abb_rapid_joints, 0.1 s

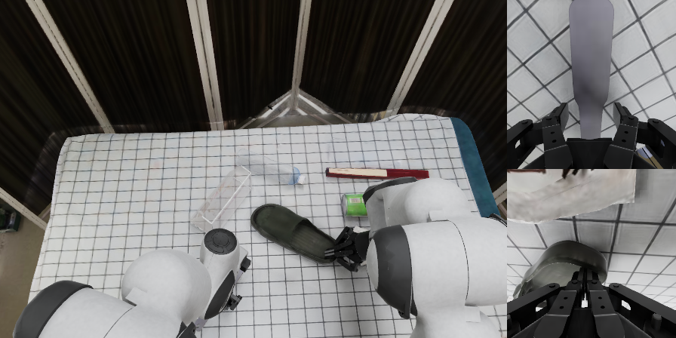R joints 25 16 -29 -154 82 131 -36, 349 -175 33, 7 65 -75, -100 1 -8, 1. L joints 14 -4 -41 -173 -3 158 -35, 228 151 40, -17 11 -98, -55 -83 0, 53. Camera 19 41 1172, 47 0 -88, -2 -100 -1
T_ROB_R: MoveAbsJ [25.0,15.7,-29.0,-154.4,82.1,130.6,-36.0], vmax, fine, tool0;
T_ROB_R: g_MoveTo 1.2;
T_ROB_L: MoveAbsJ [14.0,-3.9,-40.8,-172.9,-3.0,158.1,-34.7], vmax, fine, tool0;
T_ROB_L: g_MoveTo 53.2;

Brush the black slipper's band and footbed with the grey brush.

T_ROB_R: MoveAbsJ [25.1,17.9,-28.5,-153.3,82.7,131.1,-36.4], vmax, fine, tool0;
T_ROB_R: g_MoveTo 0.3;
T_ROB_L: MoveAbsJ [13.9,-4.1,-40.7,-173.0,-3.1,157.9,-34.4], vmax, fine, tool0;
T_ROB_L: g_MoveTo 53.0;
